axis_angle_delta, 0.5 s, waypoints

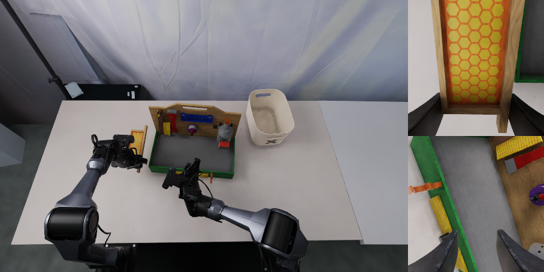R 300 43 144, 72 14 -68, 67 -40 62, 40. L 340 270 118, 14 -7 -99, -10 -99 6, 67. Camera -7 -1 988, 48 -3 -88, -2 -100 2

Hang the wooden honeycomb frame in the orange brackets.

right position: 1.1 -0.7 3.4; rotation: -0.21 -0.23 0.95 18.3; gripper: 4.0
left position: -4.3 -4.2 3.4; rotation: -0.20 -0.61 -0.77 15.0; gripper: 6.2
